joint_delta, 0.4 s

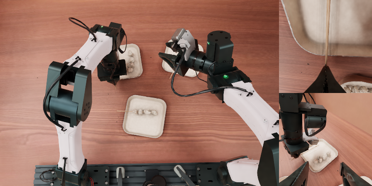R joints 15 86 50 8 -39 -17, 379 -49 218, 52 77 -36, 83 -56 -2, 43. L joints -17 127 95 -71 5 -23, 343 133 40, -25 -4 -97, 13 -99 0, 1. Camera 19 28 894, 31 1 -95, -2 -100 -2

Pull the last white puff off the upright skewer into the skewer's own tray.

R500500500500500500501 L500506507499499501526
